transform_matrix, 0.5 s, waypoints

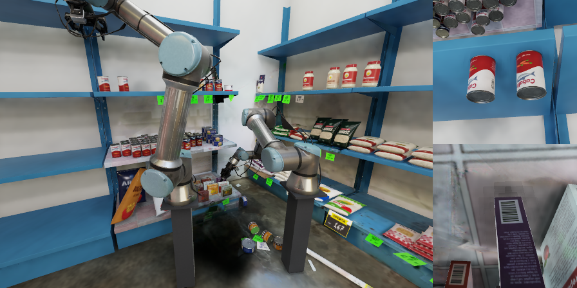R 642 16 91, -18 62 -76, -96 -28 0, 18. L 199 656 1051, 84 14 -53, -17 99 0, 66. Camera -771 231 794, 96 -12 -26, -13 -99 -1
right matrix: 0.217 -0.959 -0.180 0.642 -0.730 -0.282 0.623 0.016 -0.648 -0.004 -0.761 0.091; gripper: 0.018
left matrix: -0.521 -0.168 0.837 0.199 -0.090 0.986 0.142 0.656 -0.849 -0.001 -0.528 1.051; gripper: 0.066

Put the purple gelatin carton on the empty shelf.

right matrix: 0.102 -0.992 -0.080 0.622 -0.681 -0.129 0.721 -0.017 -0.725 -0.019 -0.688 0.171; gripper: 0.017
left matrix: -0.520 -0.168 0.838 0.199 -0.090 0.986 0.142 0.656 -0.849 -0.001 -0.528 1.051
